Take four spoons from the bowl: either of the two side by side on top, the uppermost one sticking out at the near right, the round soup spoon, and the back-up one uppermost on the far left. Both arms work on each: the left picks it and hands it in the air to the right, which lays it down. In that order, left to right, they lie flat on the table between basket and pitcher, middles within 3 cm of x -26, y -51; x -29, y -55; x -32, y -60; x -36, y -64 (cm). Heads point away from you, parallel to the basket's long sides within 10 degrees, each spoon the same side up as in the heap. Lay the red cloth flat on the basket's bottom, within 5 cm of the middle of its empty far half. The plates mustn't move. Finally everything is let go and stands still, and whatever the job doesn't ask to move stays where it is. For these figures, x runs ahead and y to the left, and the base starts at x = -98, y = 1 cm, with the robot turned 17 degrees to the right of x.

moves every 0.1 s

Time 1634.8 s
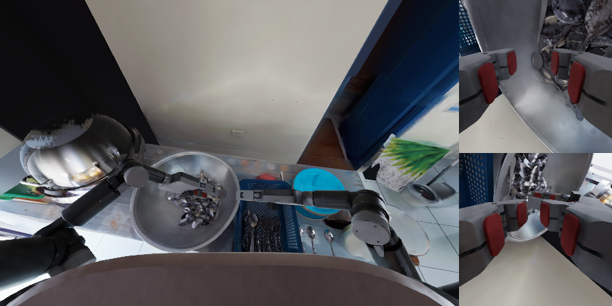C551 R511663319427562531432429481027e603627236 L475696336558580513419557512063e389614268 E500550

R500500500500500500506 L500500500500500500505
L500500500
hold
hold
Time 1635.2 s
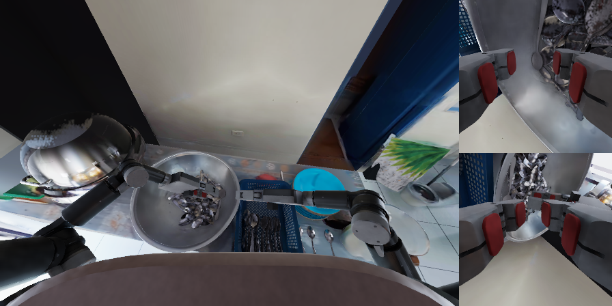C551 R511663319427562531432429481033e603627236 L475696336558580513419557512065e389614268 E500550

hold
hold
hold
R500500500500500500507
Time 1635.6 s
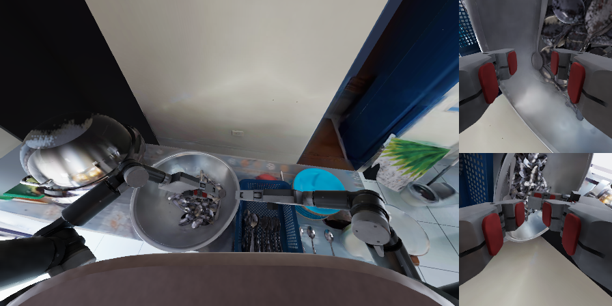C551 R511663319427562531432429481035e603627236 L475696336558580513419557512062e389614268 E500550

L500500500500500500507
L500500501
R500501500500500500507 L501501500
L500501500500500500505
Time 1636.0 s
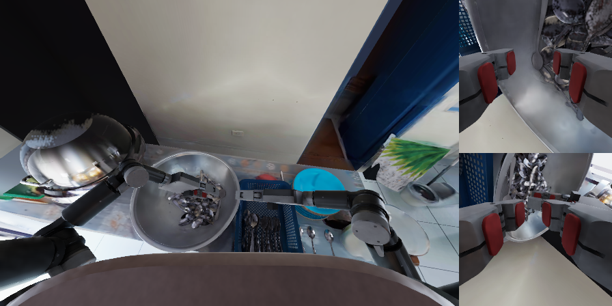C551 R511663319427562531432429481031e603627236 L475696336558580513419557512066e389614268 E500550

hold
hold
hold
hold
